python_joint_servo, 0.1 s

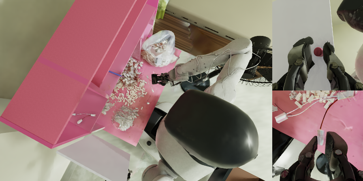R joints 3 -4 -35 -134 -25 14 34, 284 -229 138, 37 32 -87, 66 -75 0, 15. L joints 150 -54 -125 -133 65 -50 85, 158 303 560, 27 -48 83, -85 -53 -3, 17. Camera 250 79 1233, 11 -13 -99, -78 -62 0
right.servo_j([0.050, -0.063, -0.618, -2.339, -0.442, 0.247, 0.588])
right.gripper.move(0.015)
left.servo_j([2.617, -0.947, -2.174, -2.315, 1.143, -0.874, 1.491])
left.gripper.move(0.017)

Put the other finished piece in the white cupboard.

right.servo_j([0.107, -0.134, -0.564, -2.340, -0.393, 0.194, 0.660])
right.gripper.move(0.000)
left.gripper.move(0.016)
